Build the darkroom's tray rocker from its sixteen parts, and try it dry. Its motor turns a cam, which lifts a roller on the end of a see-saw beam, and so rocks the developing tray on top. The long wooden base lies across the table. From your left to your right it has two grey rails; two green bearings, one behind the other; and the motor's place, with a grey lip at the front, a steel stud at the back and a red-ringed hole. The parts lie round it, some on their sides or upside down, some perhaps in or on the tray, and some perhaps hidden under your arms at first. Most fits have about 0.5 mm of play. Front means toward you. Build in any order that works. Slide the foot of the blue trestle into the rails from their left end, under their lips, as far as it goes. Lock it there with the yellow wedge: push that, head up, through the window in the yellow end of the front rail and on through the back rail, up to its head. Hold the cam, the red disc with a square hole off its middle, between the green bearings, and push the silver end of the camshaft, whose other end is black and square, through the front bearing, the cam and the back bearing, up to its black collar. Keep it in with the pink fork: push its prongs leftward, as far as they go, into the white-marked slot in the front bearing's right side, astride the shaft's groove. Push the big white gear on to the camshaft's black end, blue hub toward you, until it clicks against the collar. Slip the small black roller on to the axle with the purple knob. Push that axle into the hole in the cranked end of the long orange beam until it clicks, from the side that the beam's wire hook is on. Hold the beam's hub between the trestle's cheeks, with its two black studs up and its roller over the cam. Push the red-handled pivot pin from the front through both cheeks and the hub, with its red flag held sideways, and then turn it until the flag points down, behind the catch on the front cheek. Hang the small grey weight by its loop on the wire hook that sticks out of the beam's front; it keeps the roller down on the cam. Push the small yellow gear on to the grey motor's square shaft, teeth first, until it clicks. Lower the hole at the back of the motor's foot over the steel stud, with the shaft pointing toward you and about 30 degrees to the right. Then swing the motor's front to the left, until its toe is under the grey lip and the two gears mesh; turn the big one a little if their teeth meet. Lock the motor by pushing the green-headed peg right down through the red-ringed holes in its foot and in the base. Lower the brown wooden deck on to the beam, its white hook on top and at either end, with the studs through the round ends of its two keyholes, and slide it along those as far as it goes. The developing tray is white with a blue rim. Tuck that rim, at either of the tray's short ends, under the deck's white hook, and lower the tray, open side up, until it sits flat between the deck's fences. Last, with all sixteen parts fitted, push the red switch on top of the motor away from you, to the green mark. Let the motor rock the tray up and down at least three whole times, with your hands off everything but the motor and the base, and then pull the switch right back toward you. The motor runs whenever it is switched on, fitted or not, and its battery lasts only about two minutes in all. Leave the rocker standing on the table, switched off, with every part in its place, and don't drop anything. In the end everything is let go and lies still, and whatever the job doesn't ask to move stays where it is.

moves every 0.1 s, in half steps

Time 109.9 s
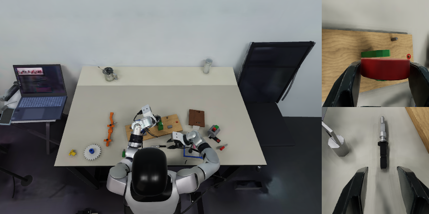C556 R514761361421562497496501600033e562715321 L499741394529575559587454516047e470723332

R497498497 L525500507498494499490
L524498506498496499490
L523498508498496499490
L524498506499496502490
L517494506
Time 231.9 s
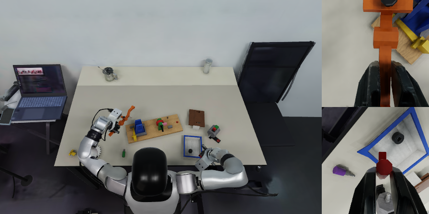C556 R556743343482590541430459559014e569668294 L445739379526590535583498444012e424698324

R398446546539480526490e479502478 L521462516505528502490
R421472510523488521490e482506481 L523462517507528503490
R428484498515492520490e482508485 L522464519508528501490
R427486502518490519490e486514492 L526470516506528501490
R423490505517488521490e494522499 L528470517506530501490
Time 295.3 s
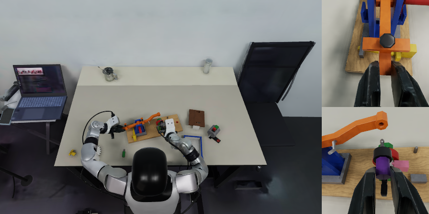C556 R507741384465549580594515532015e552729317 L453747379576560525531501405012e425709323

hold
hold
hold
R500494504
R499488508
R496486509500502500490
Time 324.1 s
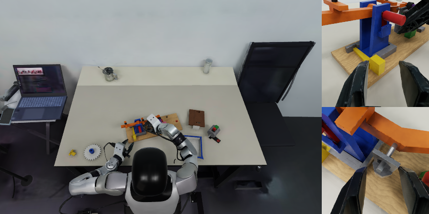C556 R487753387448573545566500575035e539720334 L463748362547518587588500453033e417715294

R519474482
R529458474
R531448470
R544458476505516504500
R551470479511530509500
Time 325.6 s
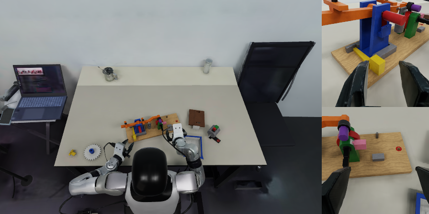C556 R525739377488552585599499514075e550735310 L463748362547518587588500453033e417715294

R559498496498530504500
R560504494497528503500
R571508493494532499500e517496486
R559506496495528502500e518494490
R562508495493530501500
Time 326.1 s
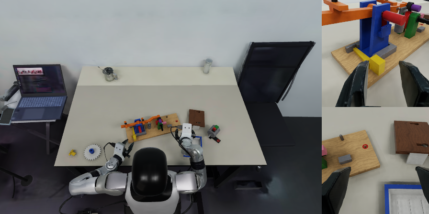C556 R539739377508554584600501490075e551735308 L463748362547518587588500453033e417715294

R569510494492534503500
R560508494493528501500
R565508492493530501500
R573508494494534499500
R560508494496528500500
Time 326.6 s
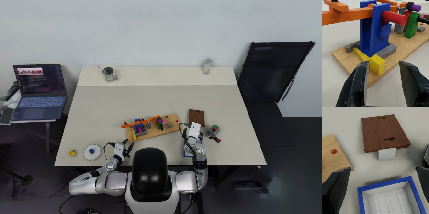C556 R553741376526557578594501467075e552735308 L463748362547518587588500453033e417715294

R564506494496530500500
R576506493494536499500
R564506494494530499500
R564504494494530499500
R566504495494530499500
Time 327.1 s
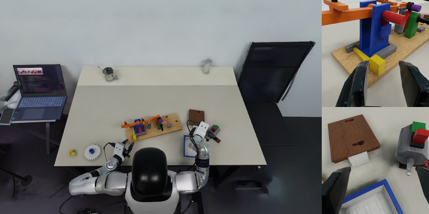C556 R566742375542560568585501447075e553734309 L463748362547518587588500453033e417715294

R564504494496530500500
R555508499496524498500
R542510504496516498500
R536510508497512497500
R530510507499508497500
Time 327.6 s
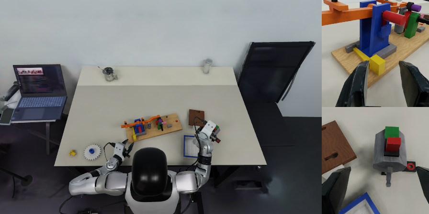C556 R576744376551562560576500435075e554732311 L463748362547518587588500453033e417715294

R524506504499508497500
R520504505
R518504504499504497500
R518504504499504497500
R515504505499504497500
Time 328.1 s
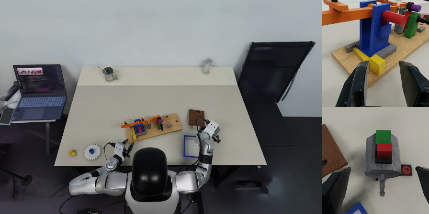C556 R580746376554563556573500431075e555731311 L463748362547518587588500453033e417715294

R512500503
R508498501
R504496502
R502496501
R502496501
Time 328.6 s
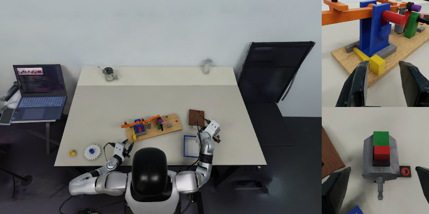C556 R581746377555563556572499430075e555731311 L463748362547518587588500453033e417715294

R502496501
hold
hold
hold
R511512514500502500500
R522522523
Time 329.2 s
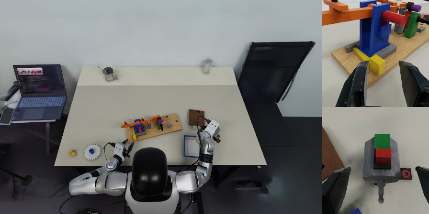C556 R582747378555562556572499431075e555731312 L463748362547518587588500453033e417715294

R525526522
R522526519499502502500
R519522517
R518518515
R514516513
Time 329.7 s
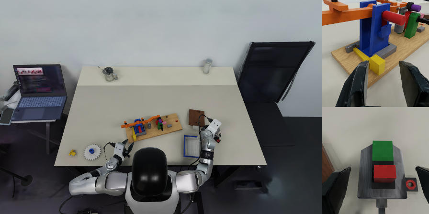C556 R586752382555563556572500430075e556729314 L463748362547518587588500453033e417715294

R511512509
R509510509
R509508509
R511508509
R511510509
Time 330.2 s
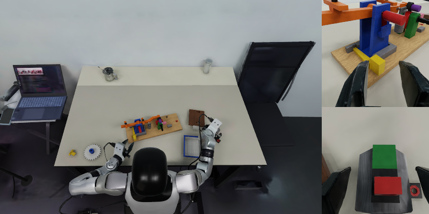C556 R588754384554563555572500430075e556728316 L463748362547518587588500453033e417715294

R508506506
R504502502
R502498501500502500460
R502498501500502500460
R502498501500502500460
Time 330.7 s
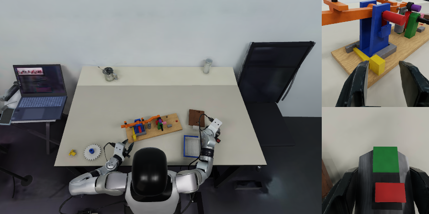C556 R589755385554563555572500430052e556727316 L463748362547518587588500453033e417715294

R502500501500502500460
R502498501500500500460
R502500501500500500460
hold
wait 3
R501500498500500500514
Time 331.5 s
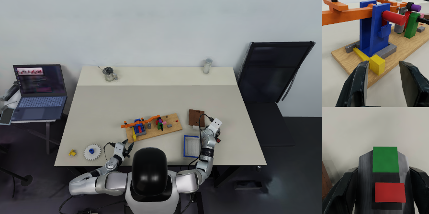C556 R589755385555563555571500430052e556727316 L463748362547518587588500453033e417715294

R501500498500500500508
R500498500500500500506
hold
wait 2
R498498499499500502500
R498496499498500504500
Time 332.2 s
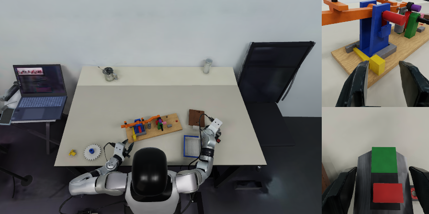C556 R589754385555563555571499430060e556727317 L463748362547518587588500453033e417715294

R500496500496500505500
R499494502496500505500
hold
hold
R497502501499500502460
